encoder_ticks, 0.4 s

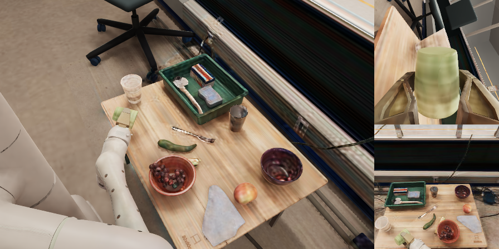R joints -40 94 87 124 8 -28 -170, 364 200 87, 55 83 -11, 35 -11 93, 80. Camera 168 -568 917, 35 55 -76, 85 -53 0
1589,3123,3036,3464,2143,1734,115,80

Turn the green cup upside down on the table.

1536,3176,3071,3449,2264,1786,250,39
